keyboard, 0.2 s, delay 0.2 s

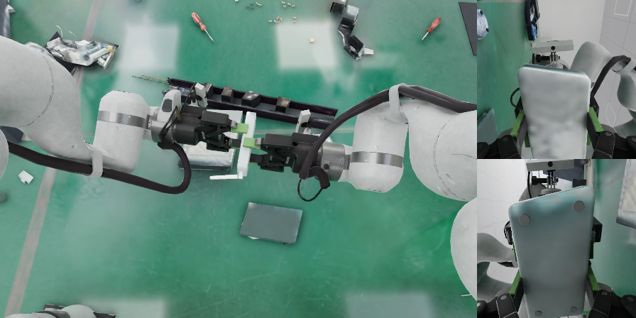R 16 650 334, -99 -1 15, -1 100 0, 73. L 17 650 369, 99 1 -16, 1 -100 0, 73. Camera 851, 0 90 43, 100 0 0

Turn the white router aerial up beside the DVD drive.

R> d1 z18 L> d1 x40
